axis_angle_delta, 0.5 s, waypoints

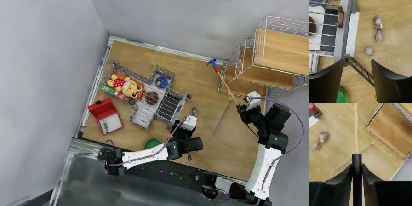R 403 -296 274, 61 37 -70, 62 -78 13, 18. L 265 -39 171, 76 -6 -64, -10 -99 -3, 54. Camera 172 93 1117, 19 4 -98, 23 -97 0

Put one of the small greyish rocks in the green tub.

right position: 0.0 0.0 0.0; gripper: 0.0
left position: 12.9 -8.7 -8.5; rotation: -0.04 -0.33 0.94 12.7; gripper: 5.6
